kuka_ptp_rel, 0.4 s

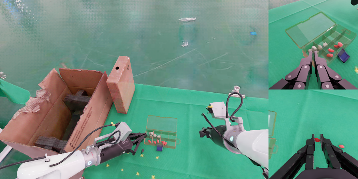R joints 80 -69 -80 67 -141 -47 132, 597 -118 56, 54 14 -83, 25 -97 0, 14. L joints -46 64 20 -34 64 45 21, 533 141 40, 64 -57 -52, -66 -75 0, 4. Camera 227 28 725, 62 24 -75, 22 -97 -12

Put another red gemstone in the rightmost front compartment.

R: PTP_REL {A1 -2.00, A2 -2.80, A3 -0.63, A4 6.47, A5 -6.18, A6 -4.35, A7 4.96}
R: GRIP(0.0)
L: GRIP(3.3)
